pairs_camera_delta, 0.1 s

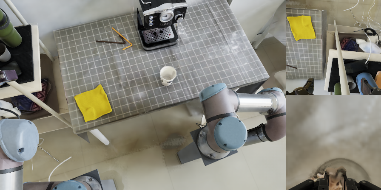R 504 257 1681, -23 25 94, 62 -70 34, 25. L -431 -39 641, -17 -10 98, -94 30 -13, 87. Camera 1743, 0 -36 -93

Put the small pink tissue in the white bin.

R: position x=+0 y=+2 z=+5 grip=-25 | L: position x=+0 y=+0 z=+0 grip=+1
